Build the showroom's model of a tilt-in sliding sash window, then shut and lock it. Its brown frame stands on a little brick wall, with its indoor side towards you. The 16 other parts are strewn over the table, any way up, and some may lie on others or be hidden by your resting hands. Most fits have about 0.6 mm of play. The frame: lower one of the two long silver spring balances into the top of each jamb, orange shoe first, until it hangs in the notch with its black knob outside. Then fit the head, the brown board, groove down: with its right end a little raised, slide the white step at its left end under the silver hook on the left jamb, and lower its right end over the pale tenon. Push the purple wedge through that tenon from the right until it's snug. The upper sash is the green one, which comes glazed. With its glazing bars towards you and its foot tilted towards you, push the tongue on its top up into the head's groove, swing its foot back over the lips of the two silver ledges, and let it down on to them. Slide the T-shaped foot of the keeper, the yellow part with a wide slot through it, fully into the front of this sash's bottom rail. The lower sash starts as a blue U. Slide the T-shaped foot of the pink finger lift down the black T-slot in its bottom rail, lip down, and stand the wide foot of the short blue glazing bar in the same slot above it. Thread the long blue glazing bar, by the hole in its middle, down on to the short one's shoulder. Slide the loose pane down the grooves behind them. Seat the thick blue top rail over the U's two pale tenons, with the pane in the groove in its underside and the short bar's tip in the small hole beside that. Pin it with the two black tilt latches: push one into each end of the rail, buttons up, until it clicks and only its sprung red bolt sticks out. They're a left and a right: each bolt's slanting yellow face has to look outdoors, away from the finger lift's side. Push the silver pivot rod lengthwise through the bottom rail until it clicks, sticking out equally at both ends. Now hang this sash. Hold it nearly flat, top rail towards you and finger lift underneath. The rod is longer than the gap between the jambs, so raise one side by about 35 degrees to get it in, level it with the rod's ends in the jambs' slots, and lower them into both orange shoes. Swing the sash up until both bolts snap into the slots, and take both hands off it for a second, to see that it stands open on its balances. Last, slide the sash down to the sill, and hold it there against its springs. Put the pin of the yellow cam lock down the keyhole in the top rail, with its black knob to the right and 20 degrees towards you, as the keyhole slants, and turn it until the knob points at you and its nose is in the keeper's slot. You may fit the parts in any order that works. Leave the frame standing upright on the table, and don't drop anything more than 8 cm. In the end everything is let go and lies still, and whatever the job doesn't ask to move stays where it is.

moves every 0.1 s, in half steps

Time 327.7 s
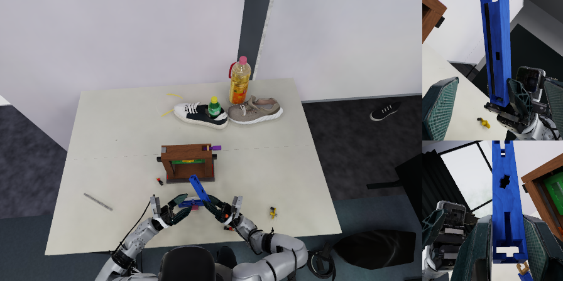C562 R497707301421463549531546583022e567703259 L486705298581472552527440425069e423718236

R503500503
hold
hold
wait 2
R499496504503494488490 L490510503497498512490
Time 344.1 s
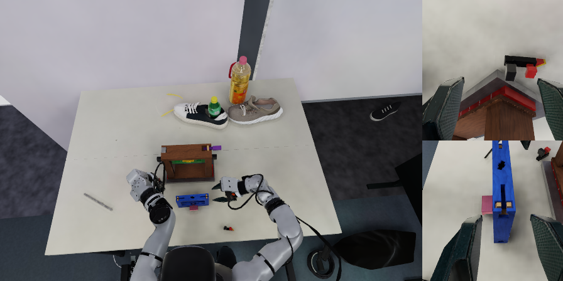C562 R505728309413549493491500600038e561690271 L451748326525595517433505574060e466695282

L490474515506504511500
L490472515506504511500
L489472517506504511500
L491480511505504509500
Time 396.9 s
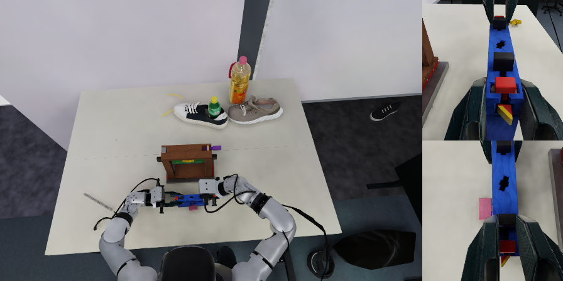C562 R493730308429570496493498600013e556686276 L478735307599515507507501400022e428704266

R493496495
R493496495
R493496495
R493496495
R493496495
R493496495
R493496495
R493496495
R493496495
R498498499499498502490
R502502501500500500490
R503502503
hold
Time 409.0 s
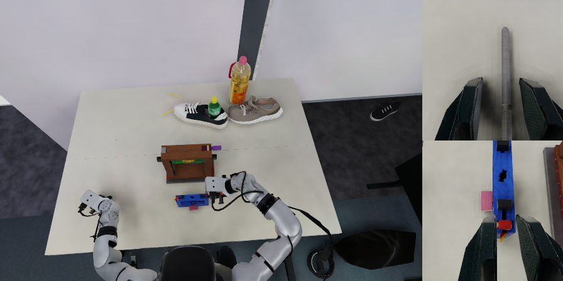C562 R499724308429570496492498600016e559683273 L381757311429560536545500589030e423711253

L505502504
L507502505500502500470
L507502505500502500470
L506504502500502500484
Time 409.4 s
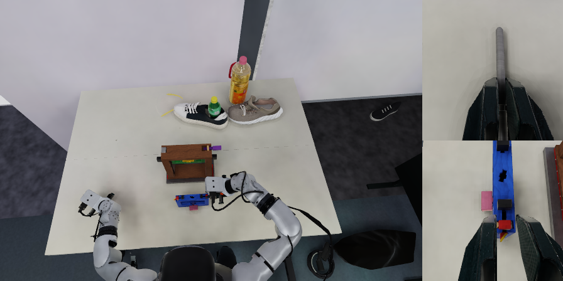C562 R499724308429570496492498600016e559683273 L381757311429560536546501589006e423711254

L506502502500502500494
L504502501500502500494
L504502501500500500494
L500488500
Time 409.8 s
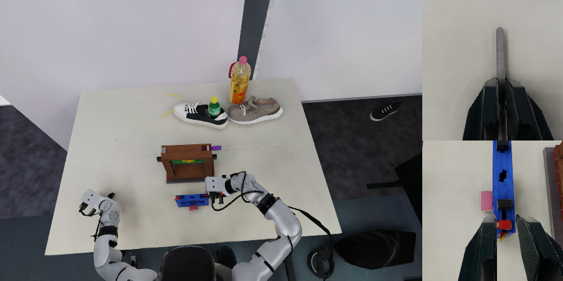C562 R499724308429570496492498600016e559683273 L382757312429560537546500589006e423711253

L501474498
L500456500
L497444497
L499462497
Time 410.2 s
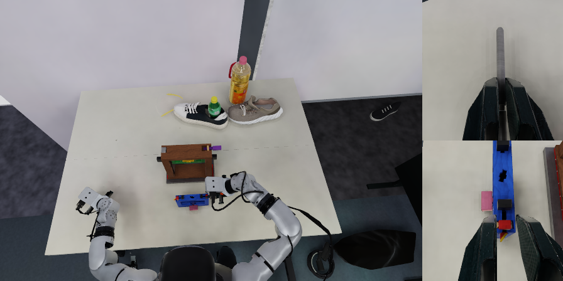C562 R499724308429570496492498600016e559683273 L382750312429559537547502588006e421708252

L503484499
L499496497
L494496498
L496496499
L494496498
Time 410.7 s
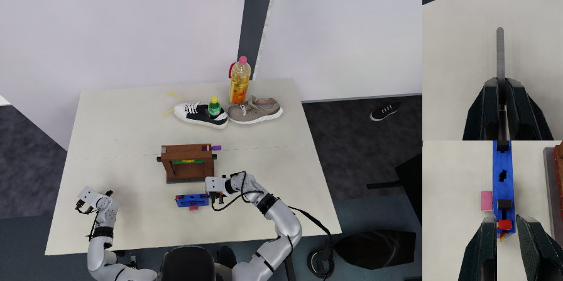C562 R499724308429570496492498600016e559683273 L382749312429560537547501588006e420708252

L496496499
L496496499
hold
hold
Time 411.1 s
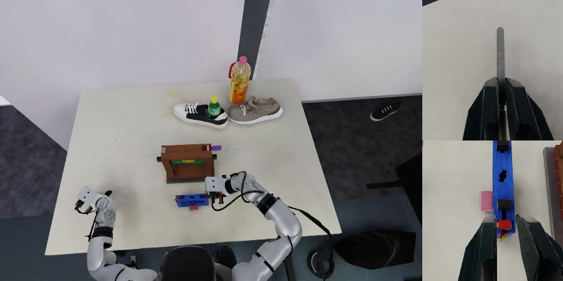C562 R499724308429570496492498600016e559683273 L382748312429560537547501588006e420708252

hold
hold
R494504500499500491528 L518496509500514500494
R487508501499500480528 L536494519499526502494
R483514500499500471516 L557492525499540504494
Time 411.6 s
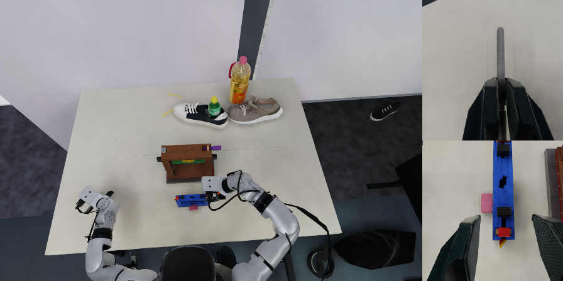C562 R496723308433574495491498600042e556682275 L385747313432559543554501584006e419707250

R485522500499504465500 L566492529497544503494
R489522500498504467500 L572492525496548505494
R491522501498506467500 L573494521496548505494e495502481
R499516504500504478500 L574494515495548507494e496504479
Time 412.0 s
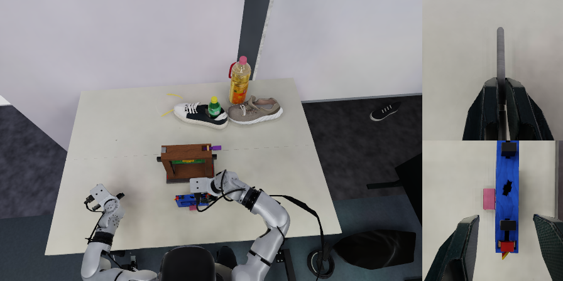C562 R492726307447584495490500600043e549679279 L396747316445560558574505567006e418706246

R507510505500506489500 L574488515497546507494
R510506506500504496500 L573486512497546507494
R507504503 L571488505497546507494
R506504502 L574494499494546509494
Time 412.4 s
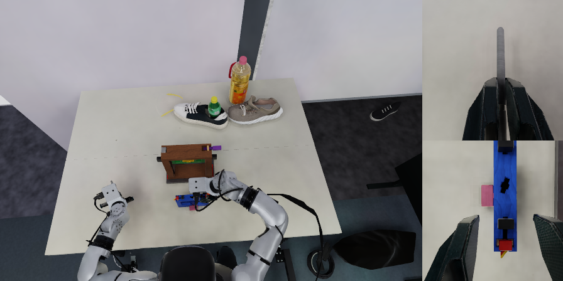C562 R493726308449586496492500600043e548679280 L407745317458560568588508547006e417704244

R506504502 L574498498494546509494
R504504501 L573498495494546509494
L569498489494546509494
L565498487496546509494
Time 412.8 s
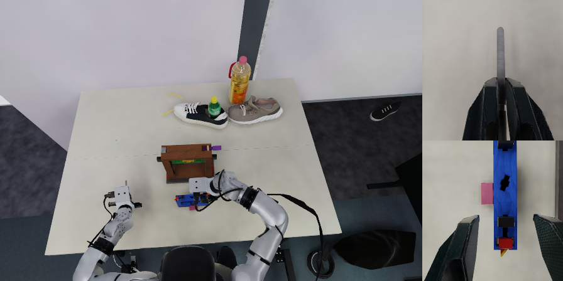C562 R493727308449586496492500600043e548679280 L420744315477561576597514518006e415701242

L565498487496546509494
L561498488498546510494
L559496487498546510494
L552496489498546510494
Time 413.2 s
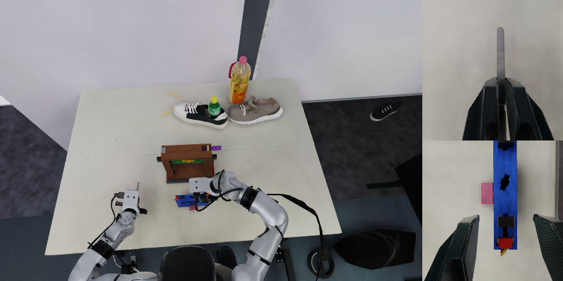C562 R493727308449586496492500600043e548679280 L430743313495561579598520491006e414697240

L549496490500546511494
L541496495502546512494
L539492500504546512494
L531490508506544511494
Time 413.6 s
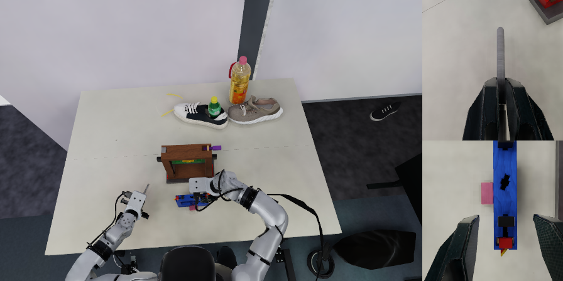C562 R493727308450586496492500600043e548679280 L436743312510562578591525468006e414695240

L524486514509544510494
L516486519510544508494
L513486522510546506494
L511490522511546504494
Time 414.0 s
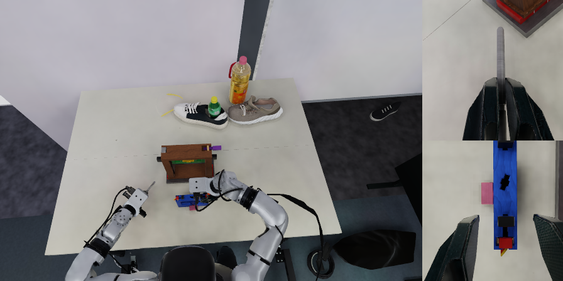C562 R493727308450586496492500600043e548679280 L440740315532558575577531444006e414695241

L512496518509546504494
L511500511507544503494
L510504506506544502494
L512512498501546503494
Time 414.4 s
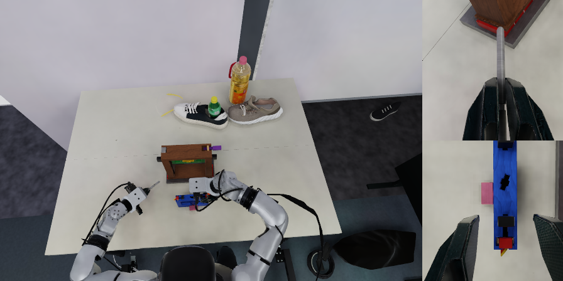C562 R493727308450586496492500600043e548679280 L442740317551555566559534426006e415698244

L514516493501546503494
L514524482499546502494e515536521
L515528474497546501494
L515528469497544501494
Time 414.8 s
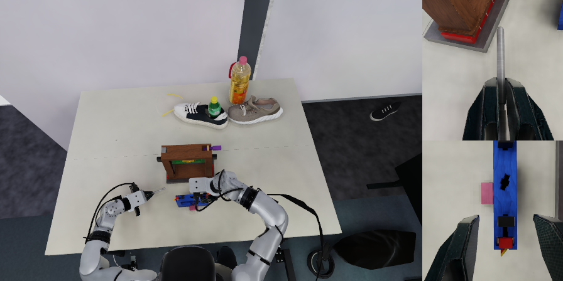C562 R493727308450586496492500600043e548679280 L446744314567556548536532412006e418704248

L514530465497544503494
L516534459495542502494
L515534458495538502494
L510524470497526501494
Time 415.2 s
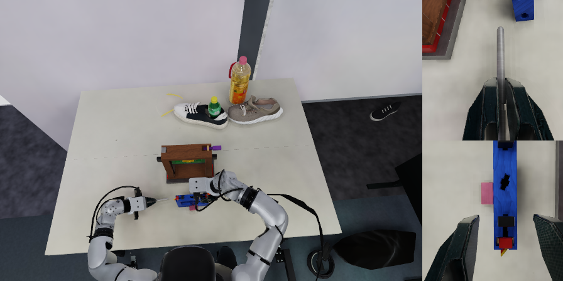C562 R493727308450586496492500600043e548679280 L448749308576557530514530406006e421708252

L513522479497516501494
L517522485497512501494
L520520489498512499494
L517516494498508499494
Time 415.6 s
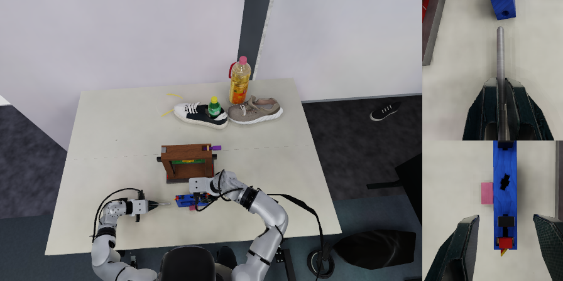C562 R493727308450586496492500600043e548679280 L450753305578558524508529405006e423710253

L516514498
L516514498
L517514500
L517514500
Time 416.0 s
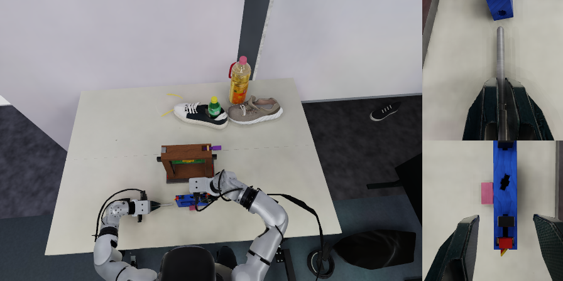C562 R493727308450586496492500600043e548679280 L452755305578558523507529405006e424711254

L513512499
L509506499
L507502499
L507502499
